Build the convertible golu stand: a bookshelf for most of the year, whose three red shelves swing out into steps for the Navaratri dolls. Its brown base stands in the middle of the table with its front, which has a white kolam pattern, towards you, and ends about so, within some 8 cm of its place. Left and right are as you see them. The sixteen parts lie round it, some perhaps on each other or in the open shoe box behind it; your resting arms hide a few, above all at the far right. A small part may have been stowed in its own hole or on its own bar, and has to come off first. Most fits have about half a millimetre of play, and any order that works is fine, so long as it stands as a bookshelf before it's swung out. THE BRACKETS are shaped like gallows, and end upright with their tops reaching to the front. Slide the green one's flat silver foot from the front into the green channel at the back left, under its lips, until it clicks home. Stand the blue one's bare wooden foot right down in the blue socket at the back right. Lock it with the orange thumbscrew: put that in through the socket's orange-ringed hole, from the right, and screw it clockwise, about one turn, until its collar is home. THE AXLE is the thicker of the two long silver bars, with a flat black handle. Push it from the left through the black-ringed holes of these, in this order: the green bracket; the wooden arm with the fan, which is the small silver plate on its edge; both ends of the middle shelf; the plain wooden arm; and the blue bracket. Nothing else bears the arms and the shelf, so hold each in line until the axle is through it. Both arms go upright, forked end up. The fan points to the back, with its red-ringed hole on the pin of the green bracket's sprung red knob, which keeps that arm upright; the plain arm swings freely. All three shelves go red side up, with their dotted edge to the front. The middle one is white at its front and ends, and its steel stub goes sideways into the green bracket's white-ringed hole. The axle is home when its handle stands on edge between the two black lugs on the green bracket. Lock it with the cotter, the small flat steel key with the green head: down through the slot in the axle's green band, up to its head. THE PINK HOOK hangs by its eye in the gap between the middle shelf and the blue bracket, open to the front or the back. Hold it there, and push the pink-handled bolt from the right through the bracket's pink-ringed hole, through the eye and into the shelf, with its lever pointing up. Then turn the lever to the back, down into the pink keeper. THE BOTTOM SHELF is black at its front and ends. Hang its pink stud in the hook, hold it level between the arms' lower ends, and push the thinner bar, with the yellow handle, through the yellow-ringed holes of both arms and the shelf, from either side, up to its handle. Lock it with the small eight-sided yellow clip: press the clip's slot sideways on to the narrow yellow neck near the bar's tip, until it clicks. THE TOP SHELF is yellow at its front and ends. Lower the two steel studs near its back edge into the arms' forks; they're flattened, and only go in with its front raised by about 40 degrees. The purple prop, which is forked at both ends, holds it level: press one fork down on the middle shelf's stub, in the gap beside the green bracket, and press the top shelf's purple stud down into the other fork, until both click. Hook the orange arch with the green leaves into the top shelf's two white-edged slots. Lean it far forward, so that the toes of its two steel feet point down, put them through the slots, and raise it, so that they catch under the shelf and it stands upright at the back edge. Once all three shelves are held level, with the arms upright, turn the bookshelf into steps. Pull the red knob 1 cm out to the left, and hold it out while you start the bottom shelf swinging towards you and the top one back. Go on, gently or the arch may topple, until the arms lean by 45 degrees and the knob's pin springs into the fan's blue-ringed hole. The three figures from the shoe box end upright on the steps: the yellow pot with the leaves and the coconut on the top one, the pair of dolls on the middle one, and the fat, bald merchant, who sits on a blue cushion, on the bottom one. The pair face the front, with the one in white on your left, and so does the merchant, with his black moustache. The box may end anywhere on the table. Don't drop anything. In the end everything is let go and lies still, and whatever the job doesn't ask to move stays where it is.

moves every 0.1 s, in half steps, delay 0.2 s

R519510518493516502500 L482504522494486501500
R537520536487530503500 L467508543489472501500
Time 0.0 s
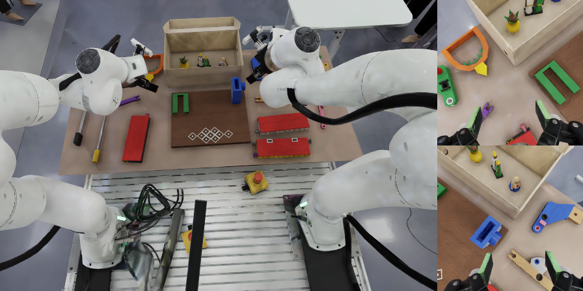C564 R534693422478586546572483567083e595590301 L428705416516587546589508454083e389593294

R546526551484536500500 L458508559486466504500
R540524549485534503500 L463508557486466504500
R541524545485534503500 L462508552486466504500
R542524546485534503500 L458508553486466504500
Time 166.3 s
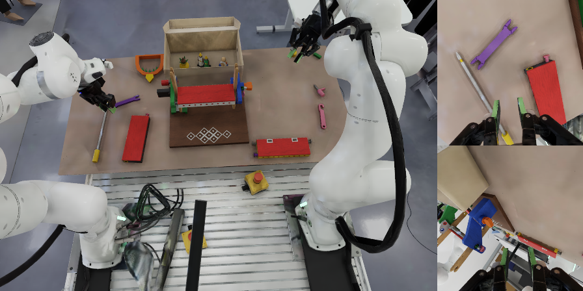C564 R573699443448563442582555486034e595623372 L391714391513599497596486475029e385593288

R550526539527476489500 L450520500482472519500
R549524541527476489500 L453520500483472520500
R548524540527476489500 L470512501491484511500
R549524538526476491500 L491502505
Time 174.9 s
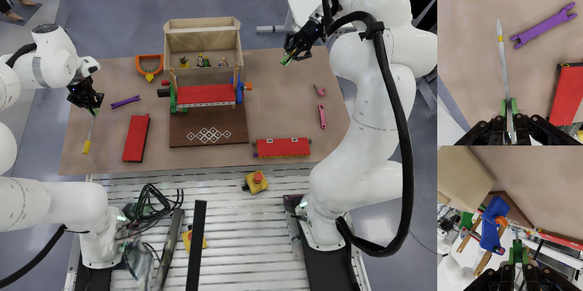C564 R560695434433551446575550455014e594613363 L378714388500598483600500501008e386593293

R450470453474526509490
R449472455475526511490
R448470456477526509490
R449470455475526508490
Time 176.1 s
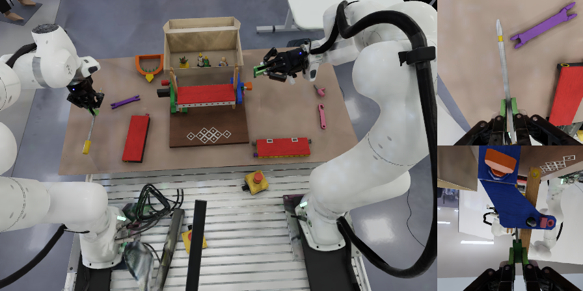C564 R529678409403509475526518405014e593595335 L378714388500598483600500501008e386593293

R483490483490510502490
R486490486493508502490
R486490486493508502490
R483490480493508502490
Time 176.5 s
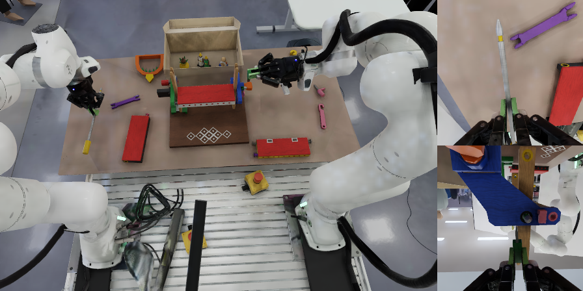C564 R524675405401503485515508402014e593592326 L378714388500598483600500501008e386593293

R486490483494506501490
R489492488496506502490
R489494488496506502490
R487494484493504502490
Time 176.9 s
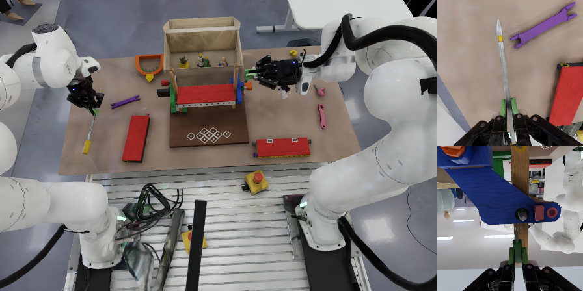C564 R521673402401501490510504401014e593591321 L378714388500598483600500501008e386593293

R489492485494504501490
R494496492
R497498495
R498498496
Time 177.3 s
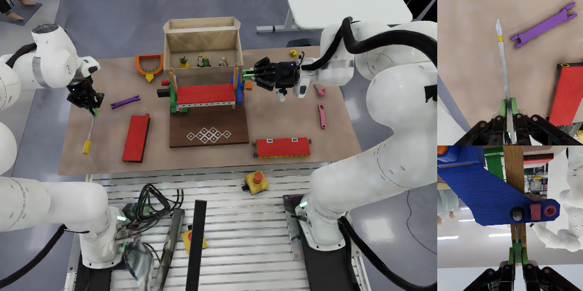C564 R519673401400499493507500400013e593591319 L378714388500598483600500501008e386593293

R498498496
R498498496
R498498496
hold
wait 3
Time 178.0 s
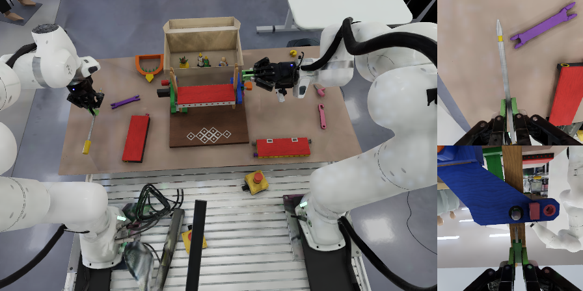C564 R519672400400499493507500400013e593591318 L378714388500598483600500501008e386593293

hold
R501506498
R501512498499502502490
R501514498
R500514503
R500514503
R500512503500500503490
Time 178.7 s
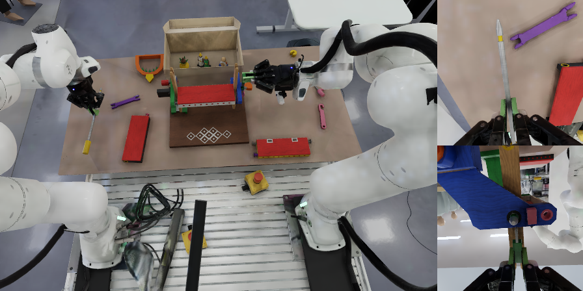C564 R519674400400499494506499400013e593591318 L378714388500598483600500501008e386593293

R499512502
R500514503
R500518503
R500500500
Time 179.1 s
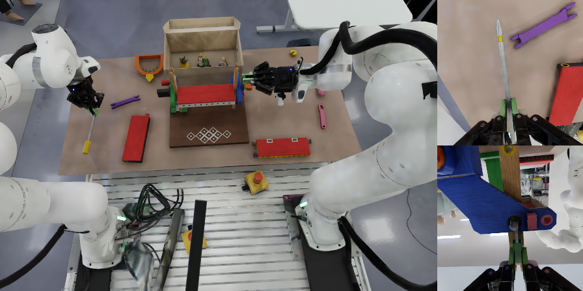C564 R519676399400497494506500400014e593591320 L378714388500598483600500501008e386593293

R500500500500500500490
hold
hold
hold
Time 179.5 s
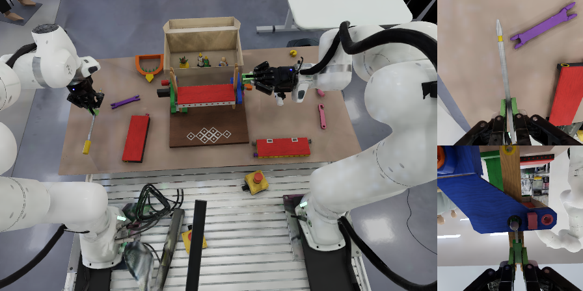C564 R519676399400497494506500400014e593591320 L378714388500598483600500501008e386593293

hold
R499504504
R498510509499502502490
R496508507
R496508505
R496500499
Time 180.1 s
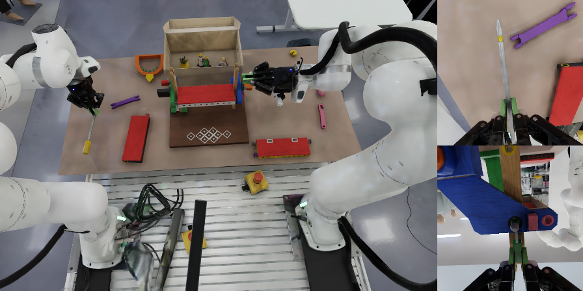C564 R519677400400496495506499400014e592591322 L378714388500598483600500501008e386593293

R498498499
R500498497
R503500497
R504500498
R506500499
R504498501
R503498503
R500498503
R497500503
R494500501
R493500499
R494500498
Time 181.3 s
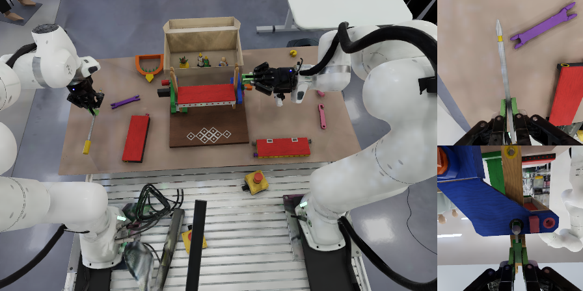C564 R519677400400496495505499400014e592591322 L378714388500598483600500501008e386593293

R497500497
R500500497
R502500494
R502500494
R503500497
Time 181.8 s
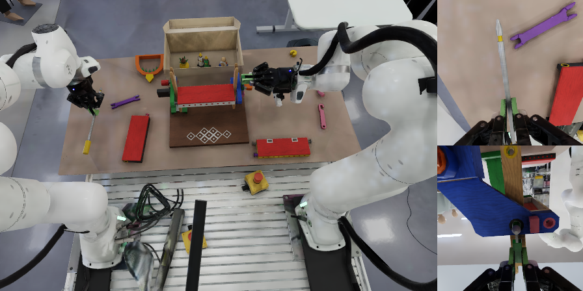C564 R518677400400496495505499400014e592591322 L378714388500598483600500501008e386593293

hold
hold
hold
hold
